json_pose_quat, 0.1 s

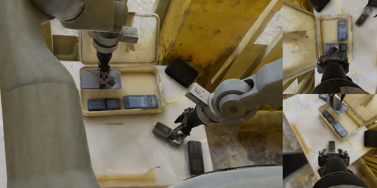R 351 -106 53, 16 23 -96, 81 -59 0, 66. L 555 117 59, -1 0 -100, -100 2 1, 78. Camera 5 206 861, 50 -23 -83, -13 -97 19
{"right": {"position": [0.351, -0.106, 0.053], "rotation": [0.064, -0.882, -0.449, -0.126], "gripper": 0.066}, "left": {"position": [0.555, 0.117, 0.059], "rotation": [0.001, 0.700, -0.715, -0.003], "gripper": 0.078}}

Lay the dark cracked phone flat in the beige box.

{"right": {"rotation": [0.064, -0.882, -0.450, -0.125]}, "left": {"position": [0.560, 0.115, 0.060], "rotation": [0.000, 0.702, -0.713, -0.002], "gripper": 0.067}}
